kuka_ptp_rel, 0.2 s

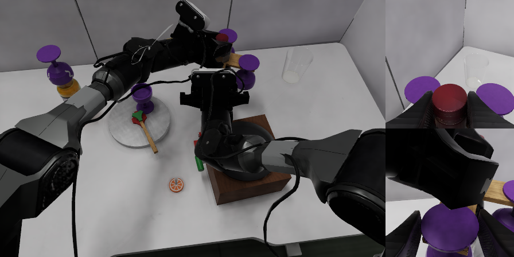R joints 46 116 -62 71 -54 -42, 449 -90 181, 97 -9 -24, -9 -100 1, 50. L joints -32 133 -115 -77 27 89, 515 -116 224, 48 -81 -34, -86 -50 -1, 30. Camera 17 1 694, 51 -5 -86, -10 -99 0

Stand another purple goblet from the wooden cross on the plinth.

R: PTP_REL {A1 1.22, A2 -0.47, A3 0.61, A4 0.97, A5 -0.84, A6 -0.10}
R: GRIP(38.7)
L: PTP_REL {A1 -0.02, A2 -0.01, A3 0.00, A4 0.08, A5 0.00, A6 0.00}
L: GRIP(21.5)
